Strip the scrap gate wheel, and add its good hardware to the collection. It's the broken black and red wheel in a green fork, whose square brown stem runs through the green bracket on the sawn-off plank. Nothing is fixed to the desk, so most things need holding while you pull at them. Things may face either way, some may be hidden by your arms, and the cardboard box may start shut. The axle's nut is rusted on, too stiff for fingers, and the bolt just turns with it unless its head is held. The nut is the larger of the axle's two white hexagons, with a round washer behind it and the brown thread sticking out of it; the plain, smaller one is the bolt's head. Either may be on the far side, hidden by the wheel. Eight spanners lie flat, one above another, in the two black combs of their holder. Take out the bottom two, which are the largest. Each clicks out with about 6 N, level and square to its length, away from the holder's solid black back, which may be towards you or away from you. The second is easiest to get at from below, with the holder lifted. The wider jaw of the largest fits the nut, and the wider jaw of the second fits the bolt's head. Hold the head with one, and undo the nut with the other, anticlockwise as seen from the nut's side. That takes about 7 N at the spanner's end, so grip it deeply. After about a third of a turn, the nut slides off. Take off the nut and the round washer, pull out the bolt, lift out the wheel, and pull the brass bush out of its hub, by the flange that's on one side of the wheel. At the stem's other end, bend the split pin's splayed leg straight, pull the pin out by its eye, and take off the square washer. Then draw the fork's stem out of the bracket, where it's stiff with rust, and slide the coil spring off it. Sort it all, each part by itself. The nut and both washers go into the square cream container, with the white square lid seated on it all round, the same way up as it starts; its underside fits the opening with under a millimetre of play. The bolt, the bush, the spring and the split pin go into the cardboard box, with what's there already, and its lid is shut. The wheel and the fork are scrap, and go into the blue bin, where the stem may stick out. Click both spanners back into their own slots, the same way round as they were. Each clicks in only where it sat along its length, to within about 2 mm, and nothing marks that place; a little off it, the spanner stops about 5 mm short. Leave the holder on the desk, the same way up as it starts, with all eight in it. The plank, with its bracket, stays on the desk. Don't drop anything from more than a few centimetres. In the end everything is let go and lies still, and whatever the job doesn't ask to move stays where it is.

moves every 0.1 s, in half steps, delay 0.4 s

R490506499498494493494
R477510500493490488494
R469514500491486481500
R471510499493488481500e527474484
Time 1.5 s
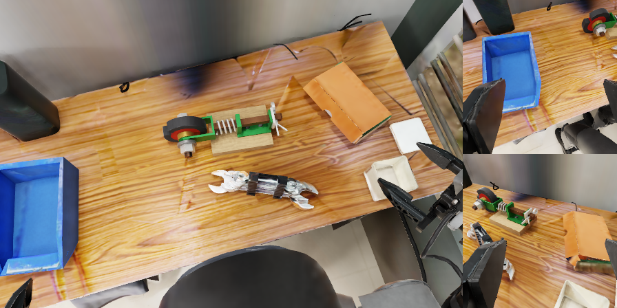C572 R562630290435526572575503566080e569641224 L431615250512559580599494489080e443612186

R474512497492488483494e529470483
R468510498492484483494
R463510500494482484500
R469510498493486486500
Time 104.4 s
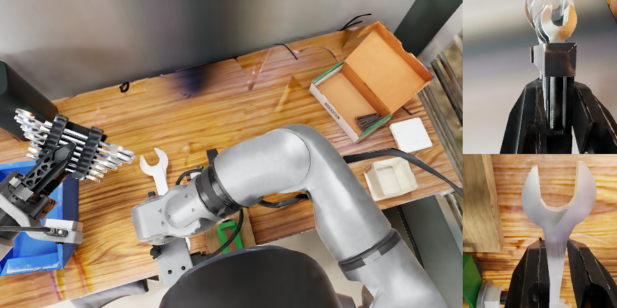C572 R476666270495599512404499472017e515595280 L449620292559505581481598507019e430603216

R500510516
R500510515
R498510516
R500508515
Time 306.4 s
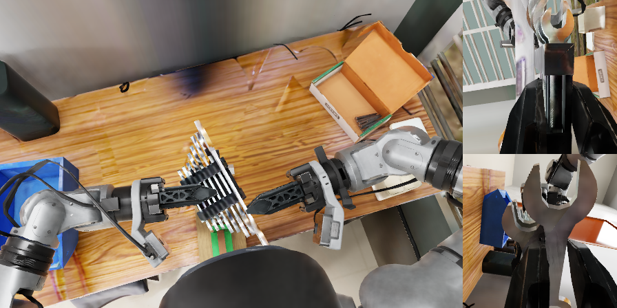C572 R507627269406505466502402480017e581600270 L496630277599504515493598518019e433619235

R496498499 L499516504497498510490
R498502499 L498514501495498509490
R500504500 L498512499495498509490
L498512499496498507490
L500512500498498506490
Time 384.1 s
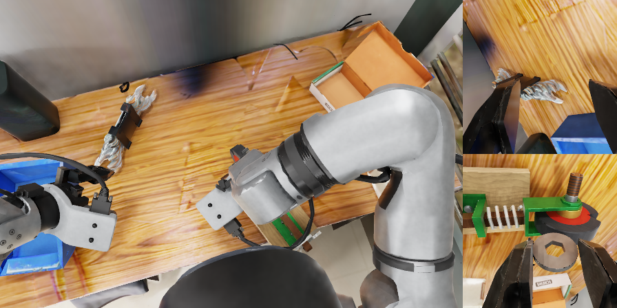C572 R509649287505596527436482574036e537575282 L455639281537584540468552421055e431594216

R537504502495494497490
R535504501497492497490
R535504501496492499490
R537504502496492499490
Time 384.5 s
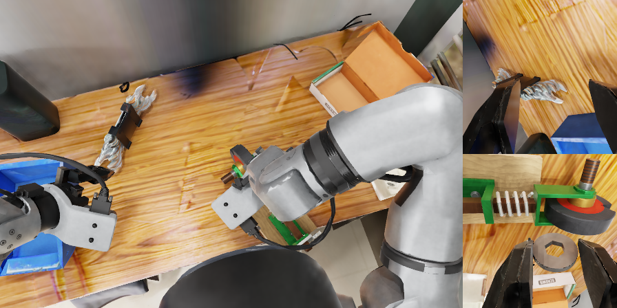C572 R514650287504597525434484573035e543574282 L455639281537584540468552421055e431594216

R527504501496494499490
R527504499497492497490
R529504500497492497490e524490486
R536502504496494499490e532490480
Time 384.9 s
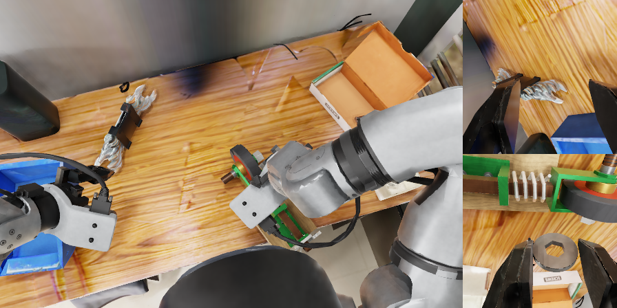C572 R520650288504597522431486571036e550574280 L455639281537584540468552421055e431594216

R537506500494494498490
R540508498493494496490
R538508496493492496490
R538506498495492497490
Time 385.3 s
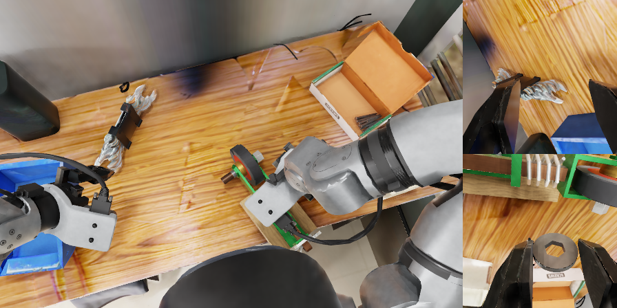C572 R524649288503598521429487569035e556573278 L455639281537584540468552421055e431594216

R538506498494492498490
R530506498495492497490e541520484
R530506498495492497490e544526483
R531504502497492497490
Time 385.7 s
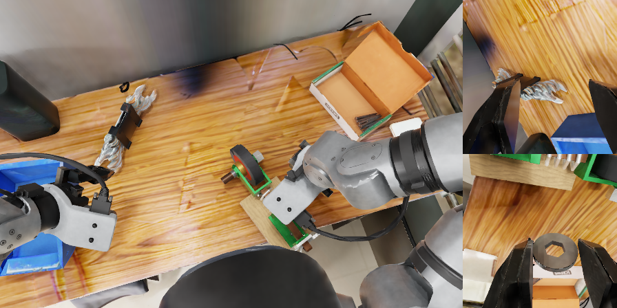C572 R530650289502598519427489567035e563573275 L455639281537584540468552421055e431594216

R531500506499490498490
R536504504495492497490
R537506502495492497490
R537506500495492497490e537532469
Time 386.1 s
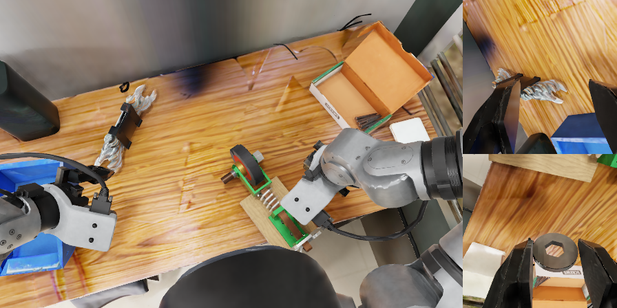C572 R536650288502599516425491565035e570576271 L455639281537584540468552421055e431594216

R539504500495492497490e535534470
R536500505497492497490
R522494510501490498490
R524502502497492497490 L505502503498502501500
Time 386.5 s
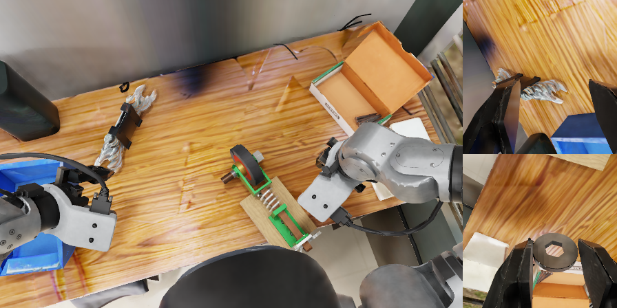C572 R541650289501599514422492562035e577579265 L455639281537584540468552421055e431594216

R529502501494492498490 L513502506497504503500
R535504501494494498490 L519502507497506505500
R537504500494492498490 L519500507498506508500
R535504499495492497490 L519500507498506508500
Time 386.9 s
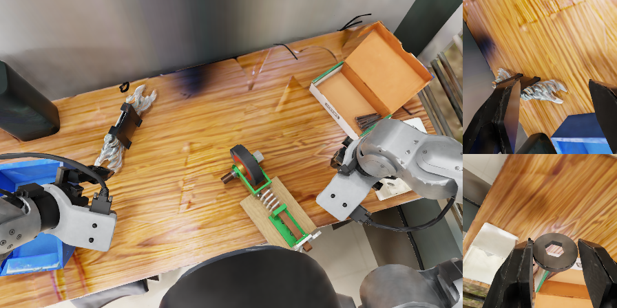C572 R547650289501599512420494560035e582583260 L456639281537584540468552420055e431594216

R535504499493492496490 L519500507498506508500
R535504499492494498490 L518500509498506508500
R537504500492494498490 L518500509498506508500
R530504498494496498490 L512500507498504506500
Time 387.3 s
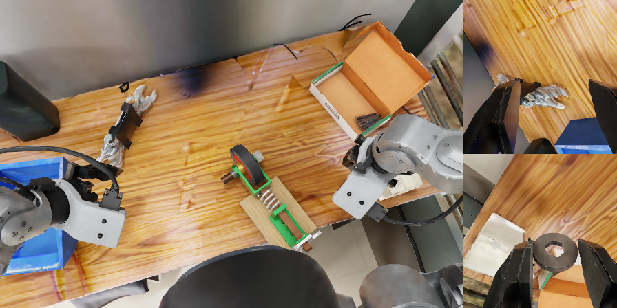C572 R552650290501600510418495557035e584585257 L458640282536586537465549420055e431595219

R530504498494494498490 L517500507498504506491
R530504498494494498490 L521500508498506508491
R535504499492494498490 L527500509497508510495
R536504497492494500490 L524500511497508510500
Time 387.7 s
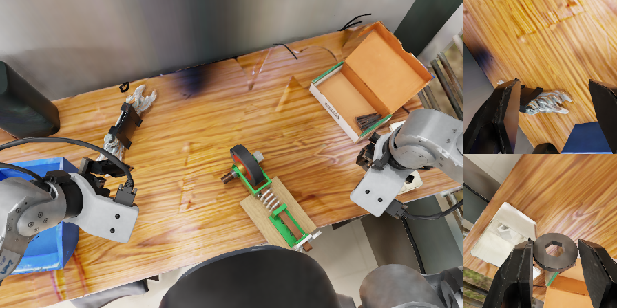C572 R558650290501600507416497554035e586587255 L462640283534588534461546420055e430596222

R538504498492494500490 L522502510497508510500
R536502497494494500490 L522502512497508510500
R536504497494494498490 L524500513497508510500
R535502499494494500490 L524500513499506510500
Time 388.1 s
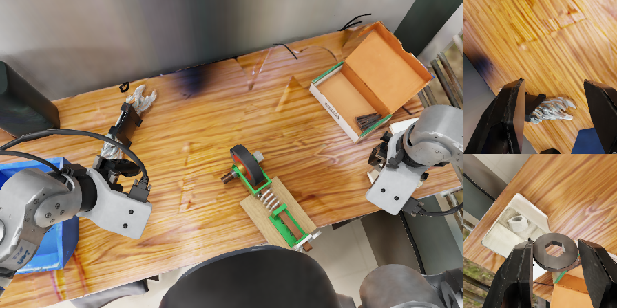C572 R563650290502600505414499550035e586587254 L466641284533590530457543421047e430596226

R527504499494496498490 L516498509500504508500
R517502498 L516500509500506508494
R507502498 L522500510497508510494
R505502497 L529502514497510512500
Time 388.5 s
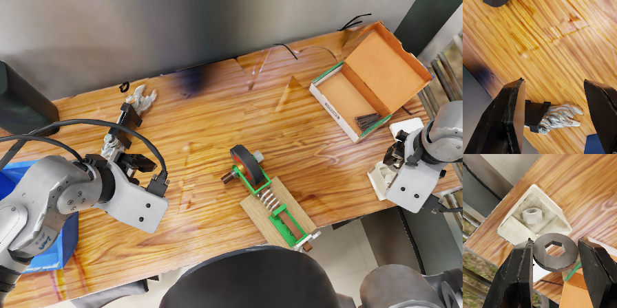C572 R569650290502600503412500547035e586587254 L470641286530592526451538422047e431597231

R505502497 L527502515497508512500
R505502497 L523502514497506512500
R505502497496500501490 L523502514497506512500
R505502497 L521502514497506512500
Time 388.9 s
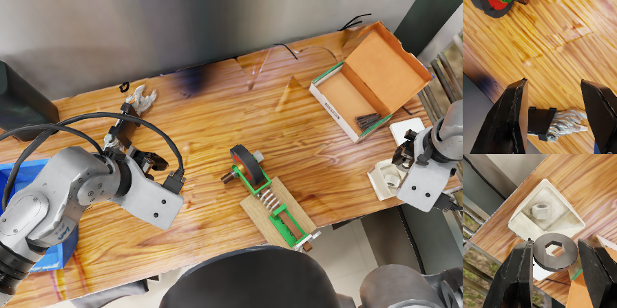C572 R572650291502600501411502546035e586587255 L475642287528593523446535423042e432597236

R503504497 L521502516499506512500
R501502498 L521500516499506512500
L524500517499506512500
L524500517497506512500
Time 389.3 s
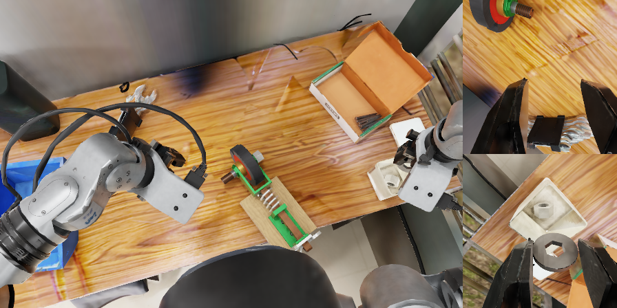C572 R573650291502600501411502545035e586587255 L481643288524595518440529425042e435598244

L524500519497506512500
L524500519499508512500
L520498518499506512500
L521498516499506512500
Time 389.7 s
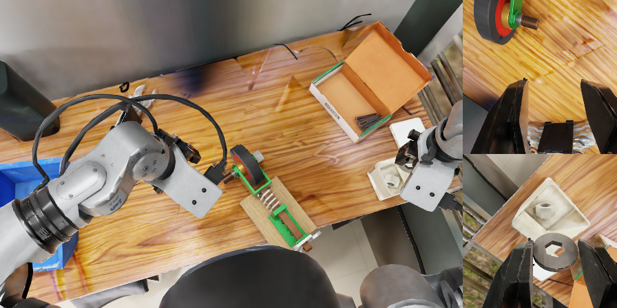C572 R574650290502600501411502545035e585587255 L486644290520597514435523428042e439598250

L522498518499506510500
L526500519499508510500
L526498519499508512500
L524496519501508513500e541478523
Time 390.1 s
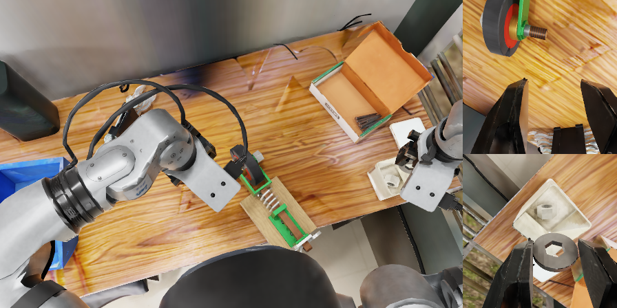C572 R574651290502600500411502545035e585587255 L491645291515598509430517430042e444597256

L522496518501506513500e540476521
L521500516497506510500
L516500510498504506500
L511496511500504506500
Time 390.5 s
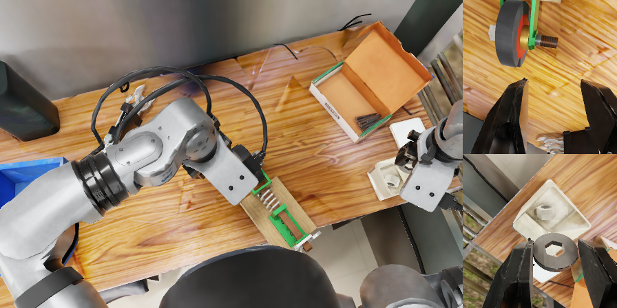C572 R574651290502600499411502546035e585587255 L496645293510599506426511434042e451597261

L514494510500504506500
L518496511500506506500
L513494512500504506500e529480508
L511494511500504506500e528476505
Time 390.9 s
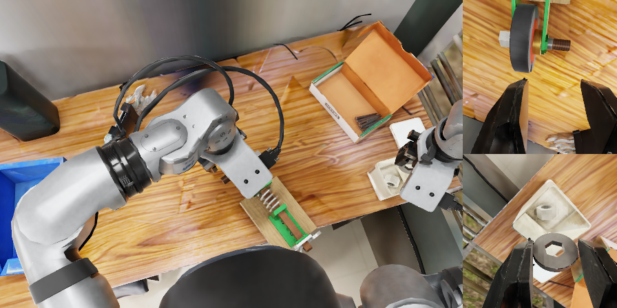C572 R574651290502600499411502546035e585587255 L500646295506600504424507436042e457595264

L510496511500504506500
L510500509
L510496511501502504500
L510494511501502504500
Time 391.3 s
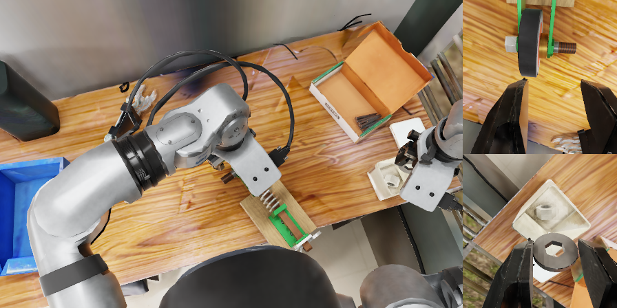C572 R574651290502600499411502546035e585587255 L502646296503600502421504438042e461595266

L508494510501504504500
L506494510501504504500e522484502
L508494508503504505500e525482500
L508496508500502506500
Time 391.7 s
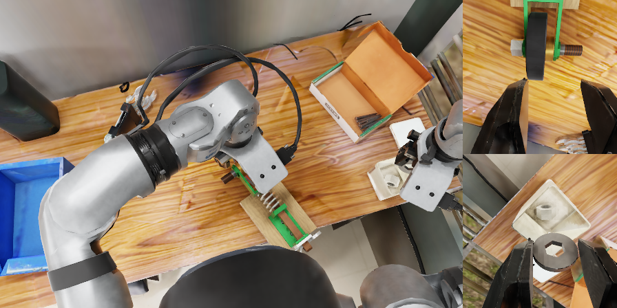C572 R574651290502600499411502546035e585587255 L505647297502600501420502440042e464593267

L508498508
L508494510501502504500
L506494510501502504500
L506494510502502507500
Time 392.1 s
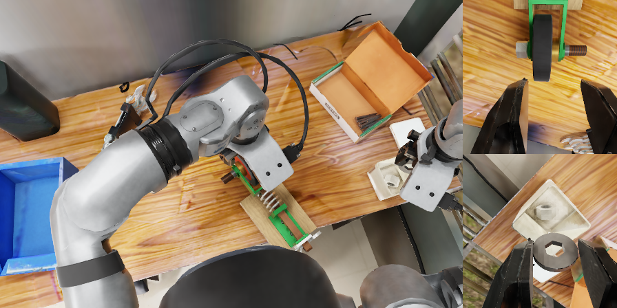C572 R574651290502600499411502546035e585587255 L506647297499600500419499442042e468592267

L502494509
L498494508
L496494507
L496494507
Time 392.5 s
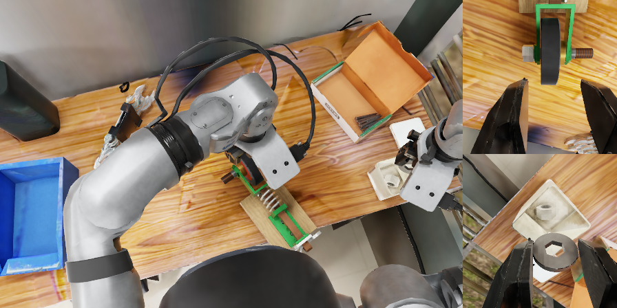C572 R574651290502600499411502546035e585587255 L509647298498600499418498443042e471593268

L497494505e505486497
L497494505e505486497
L497494505
L499496504
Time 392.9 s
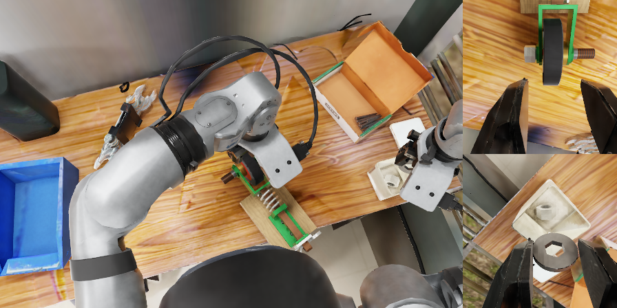C572 R574651290502600499411502546035e585587255 L509647298498600498418497443042e472593268

L498494506
L498494506
L498494508
L498494506
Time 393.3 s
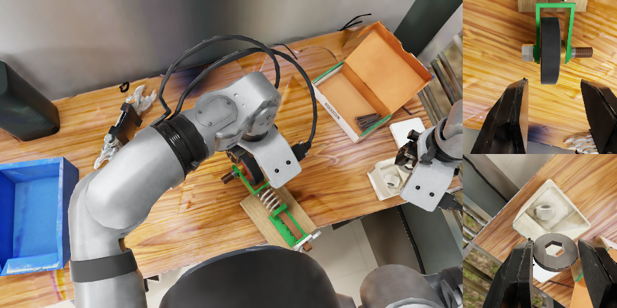C572 R574651290502600499411502546035e585587255 L508647298497600498418496443042e472592268

L498494506
L498494506
L498494506
L498494506
L498494506
L498494506
L498494506
L498494506
L498494506
L499496504
L499498504
hold
L497498503
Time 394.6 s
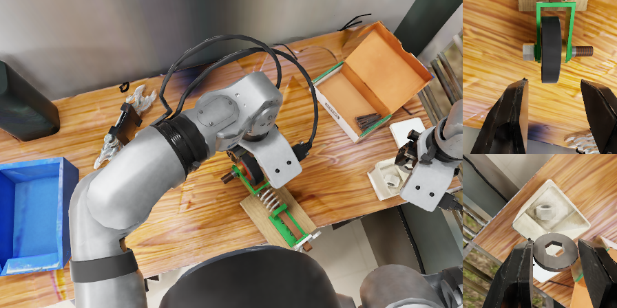C572 R574651290502600499411502546035e585587255 L509647298496600499418496443042e472592268

R500504500 L497498503
R502508501 L499498504
R504512501 L499498504
R506514500 L499498502
R508514500 L498498501
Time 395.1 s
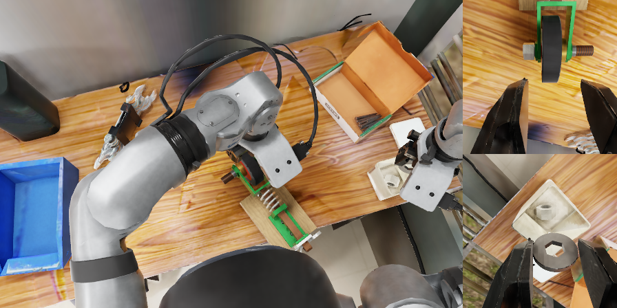C572 R573651290502600499411502546035e585587255 L509647298496600499418496443042e473592268

R508514500
R508514500
R508514500 L498498501
R508512500
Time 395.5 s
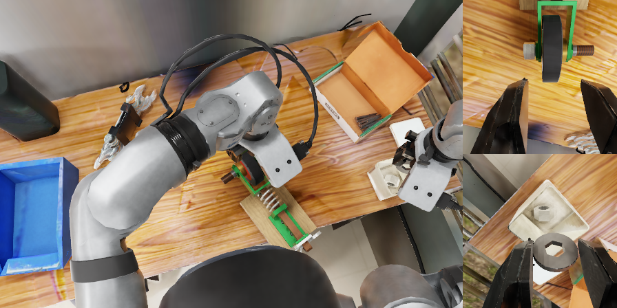C572 R573652291501600500411501545035e585586256 L509647298496600499418496443042e473592268

R509514498
R509514498 L497498503
R509514498 L497498503
R506510500 L499498502
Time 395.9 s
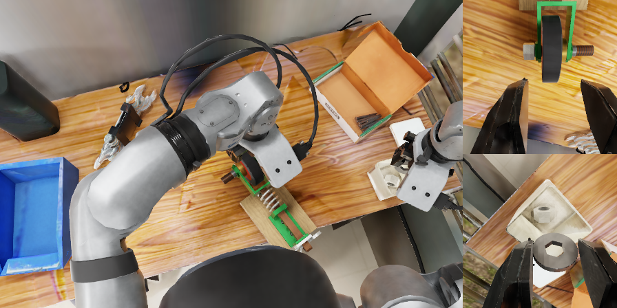C572 R573654291501600500411501545035e584586258 L509647298496600499418496443042e473592268

R509510498
R507512498 L499498504
R507514498
R507512498
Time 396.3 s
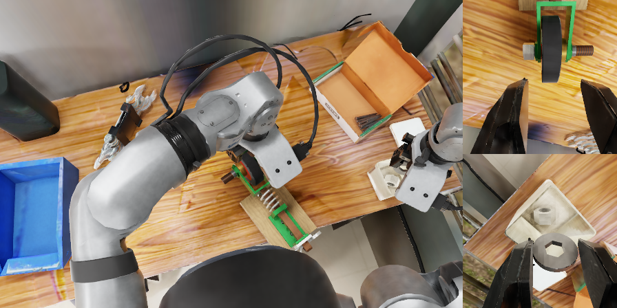C572 R574656291501600500411501545035e584585259 L509647298496600499418496443042e473592268

R505512497e502508499
R505512497e504508499
R500508506
R493500517508498500490
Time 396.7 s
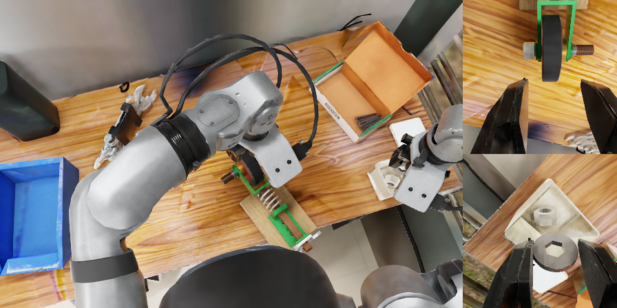C572 R574657291501600500411501545035e583585260 L508647298496600500418496443042e473591268

R498504508
R502510501
R502512499
R505512497
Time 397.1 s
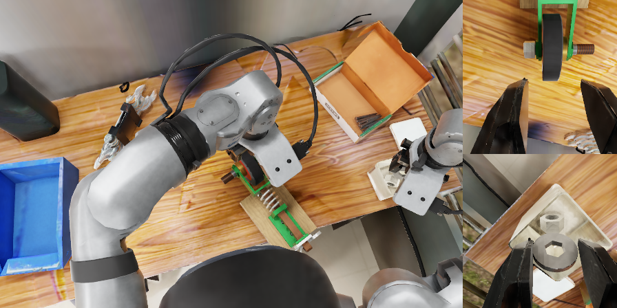C572 R575659290502600498411502546035e583586260 L508647299496600500418496443042e473591268

R505512495
R507514496
R505514495
R507512496
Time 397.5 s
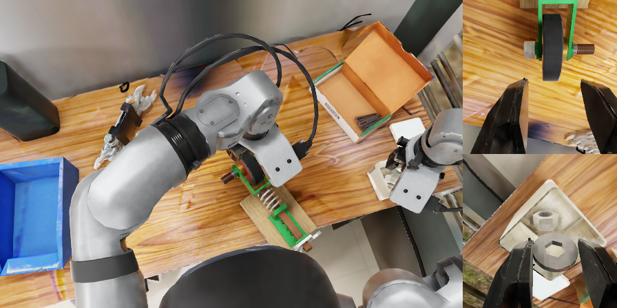C572 R574661291501600500411501546035e583586261 L509647299496600500418496443042e473591268

R507508496
R508506494
R507504496
R507504496
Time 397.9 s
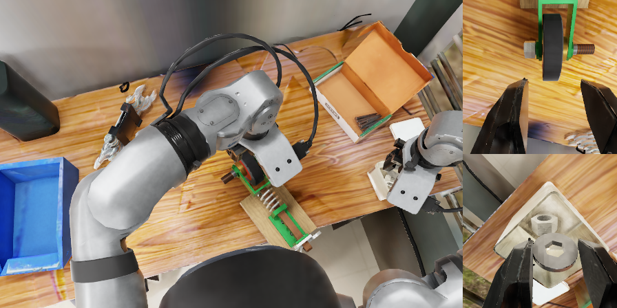C572 R573662291501600500411501545035e582586262 L509647299496600500418496443042e473591268

R507502496
R507502496
R507502496
R507502496
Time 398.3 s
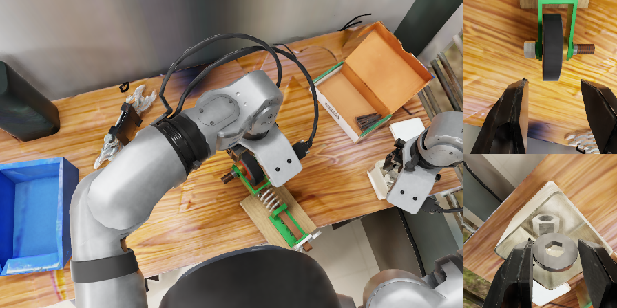C572 R574663291501600500411501545035e582587262 L509647299496600500418496443042e473591268

R507502496
R507502496
R507502496
R507502496
R505502497
R505502497
R505502497
R505500497
R505502495
R505502497
R505500497
R505500497
R505502497
R505502497
R505502497
R505502495
R505500497
R505500497500502500514
R505500497500502500508
R505502497500502500506
R507502498
R505502497
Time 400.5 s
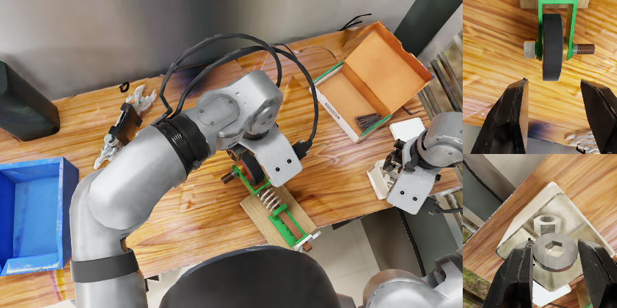C572 R574663291502600500411502545036e582587263 L509647299496600500418496443042e473591268

R507500496
R507502496
R505502495
R505502497
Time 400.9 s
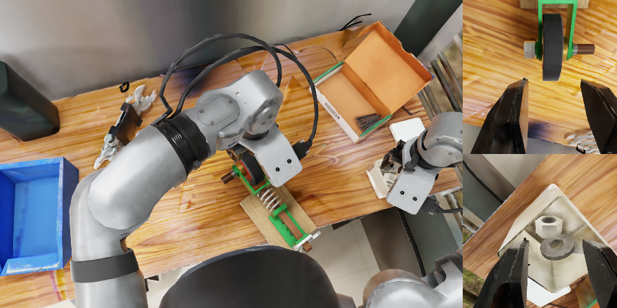C572 R574663291502600500411501545043e582587263 L509647299496600500418496443042e473591268

R505502497
R505502495
R507502496
R505502495
R505500495
R505502495
R505502497
R505502497
R505502497
R505502495
R505502495
R505502495
R505502495
R505502497
R505500497
R505500497
R505500497
R505500497
R505500497
R503500497
R505500497
R503500497
R502488499 L501512498
R503478497 L501522496
R502472499 L502530492
R498472501 L502532492
R496474501 L503530495502500501500
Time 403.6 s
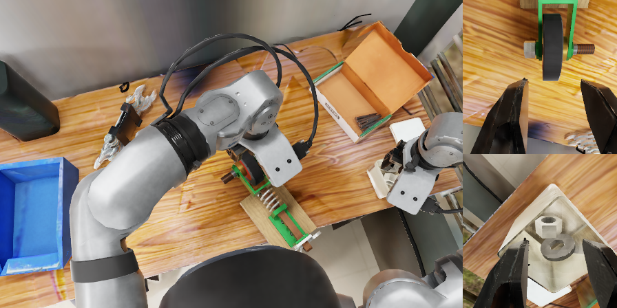C572 R574663291502600500411501546043e583587262 L508647299496600500418496443042e473592268

R498474501 L503526495
R498478501 L502522494
R498480501 L501518496
R498482501 L501516496
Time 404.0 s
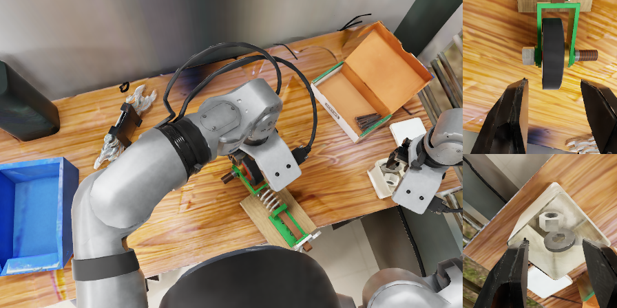C572 R575659291503600499411502545043e583586260 L509650298496600500418497443042e473593268

R497482503 L501514498
R497482503 L498512499
R497484503 L499512498
R497484503 L500510500
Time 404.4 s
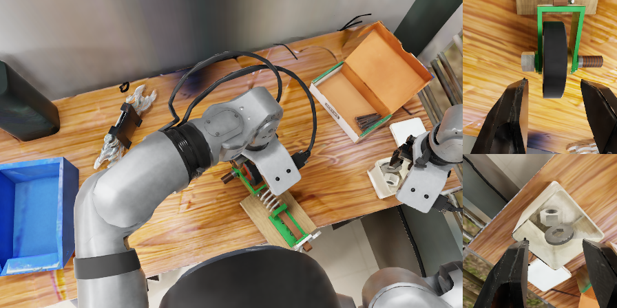C572 R575656291503600499411503546043e584586258 L509653298496600501418497443042e473594268

R497484505 L501510498
R497484505 L501510498
R499484504 L498512499
R499486504 L499512498
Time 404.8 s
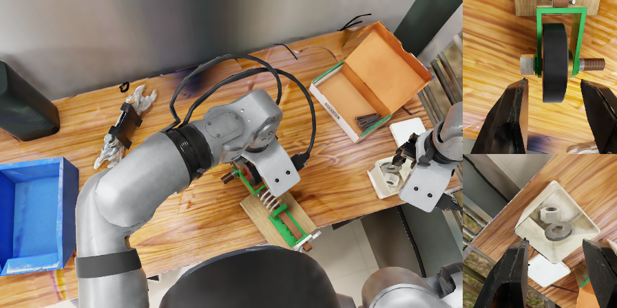C572 R575653290503600499411503546043e585586257 L509655298496600501418497443042e473595268

R497484503 L501512498
R497484503 L501510498
R497484505 L501510498
R497486503 L500510500
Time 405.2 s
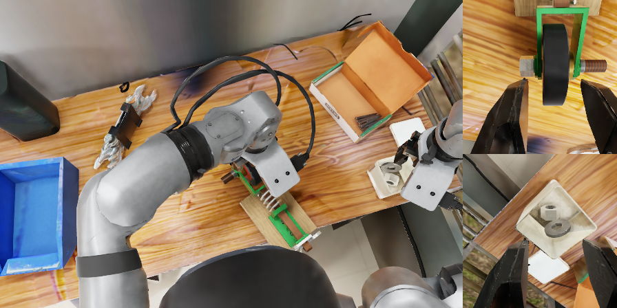C572 R575651291503600499411503546043e585586256 L509656298496600501418497443042e473595269

R497488505 L500508500
R497492505 L500506500
R497494505 L498504499
R497494503 L499506498
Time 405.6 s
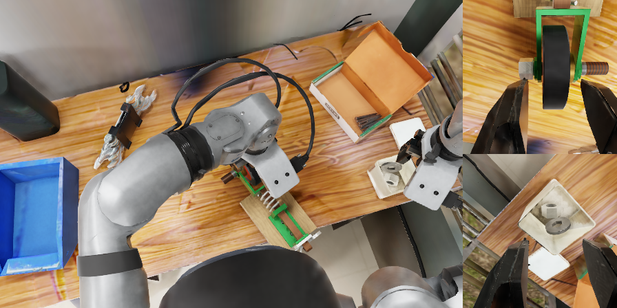C572 R575650290503600499411503546043e585586255 L509657297496600501418497443042e473596269

R497494503 L499506498
R497496503 L499504498
R495496505 L499504498
R495496505 L499504498
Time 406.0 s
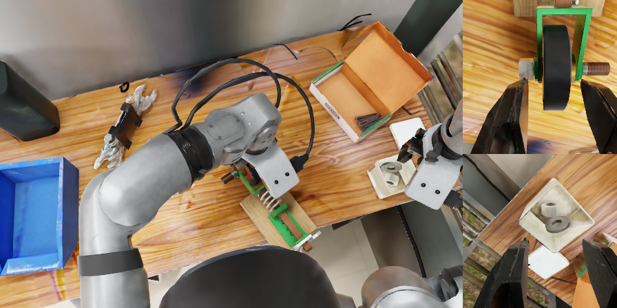C572 R575649291503600499411503546043e585586255 L509657298496600501418497443042e473596269

R497496503 L499504498
R497496505 L499504498
R497496505
R497496503
R495496503
R495496503
R495496505
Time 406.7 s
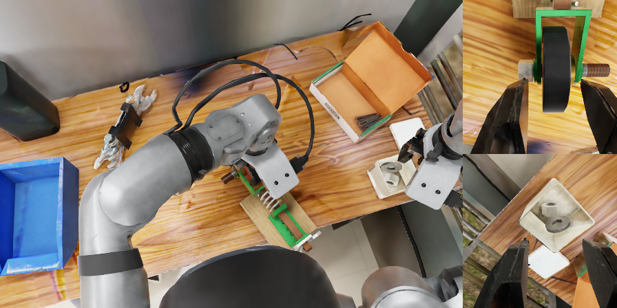C572 R575649290503600499411503546043e585586255 L509658297496600501418497443042e473596269

R495496505
R495496505
R495496505
R495496505
R495496505
R497498503
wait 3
L500500500500500500460
L500500500500498500460
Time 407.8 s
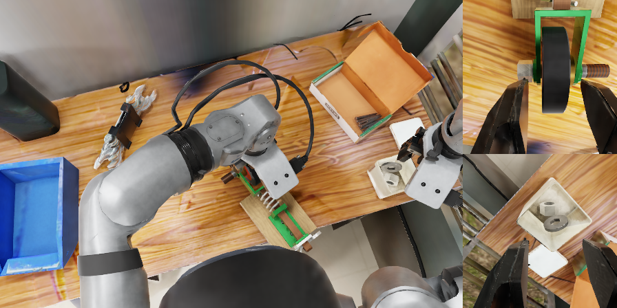C572 R575648291502600500411502546043e585586255 L509658297496600501418497443042e473597269

L500500500500498500472
L500500500500500500481
L500500500500500500481
L500500500500500500481
hold
